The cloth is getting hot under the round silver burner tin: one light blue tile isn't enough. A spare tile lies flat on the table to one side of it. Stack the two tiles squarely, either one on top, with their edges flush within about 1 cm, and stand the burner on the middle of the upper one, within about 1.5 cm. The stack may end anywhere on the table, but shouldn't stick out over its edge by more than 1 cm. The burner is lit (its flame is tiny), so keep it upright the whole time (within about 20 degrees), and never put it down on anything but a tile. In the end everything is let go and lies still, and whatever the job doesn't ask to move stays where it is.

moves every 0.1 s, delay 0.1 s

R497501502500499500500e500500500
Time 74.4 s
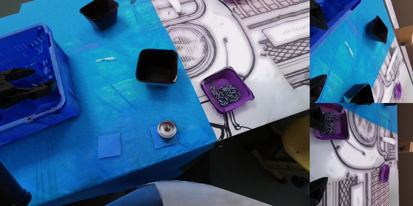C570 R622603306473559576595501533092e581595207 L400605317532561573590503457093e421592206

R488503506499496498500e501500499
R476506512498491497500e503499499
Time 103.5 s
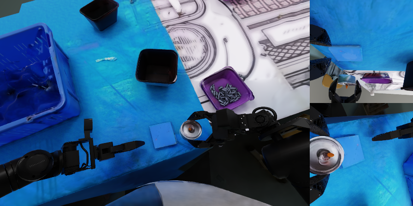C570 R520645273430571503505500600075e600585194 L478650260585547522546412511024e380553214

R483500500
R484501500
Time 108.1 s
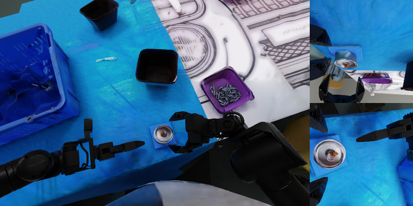C570 R501646271429571504505500600092e591590196 L478650260585547522546412511024e380553214

R506489498
R505487497
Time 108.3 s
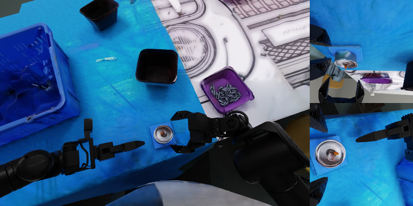C570 R502644271429571504505500600092e591590196 L478650260585547522546412511024e380553214

R505486498
R505488498
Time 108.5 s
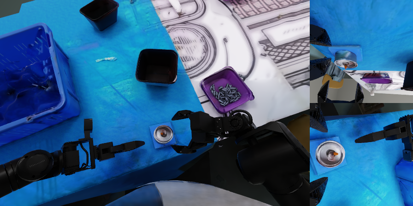C570 R503641271429570504505500600092e592590196 L478650260585547522546412511024e380553214

R506488498
R506487498
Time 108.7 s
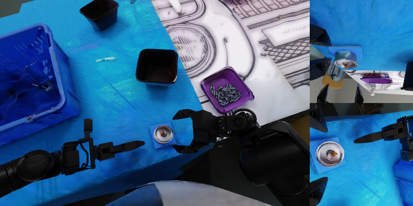C570 R504638271429570504505500600092e593589195 L478650260585547522546412511024e380553214

R506486498
R505488498
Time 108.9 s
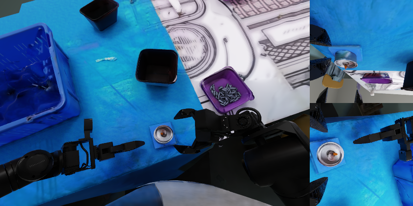C570 R505636271429570504505500600092e593589195 L478650260585547522546412511024e380553214

R503494498
R502499498
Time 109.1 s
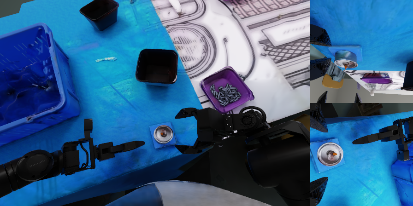C570 R505633271429570504505500600092e594589195 L478650260585547522546412511024e380553214

R501501498
R501500498
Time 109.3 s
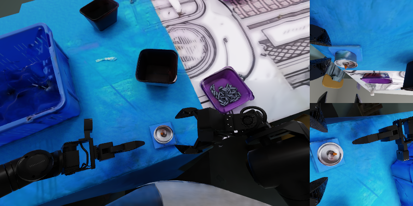C570 R506633271429570504505500600092e594589195 L478650260585547522546412511024e380553214

R501500498
R501500498
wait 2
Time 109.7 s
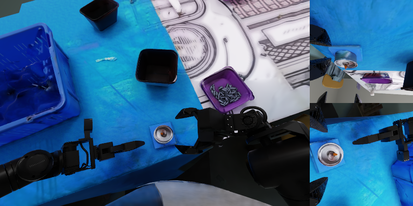C570 R506633270429571503505500600092e594589195 L478650260585547522546412511024e380553214

hold
hold
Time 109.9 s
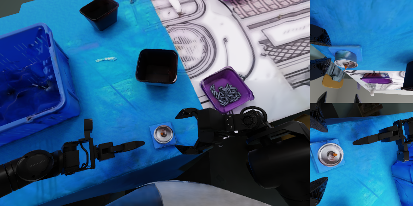C570 R506633270429571503505500600092e594589195 L478650260585547522546412511024e380553214

hold
hold
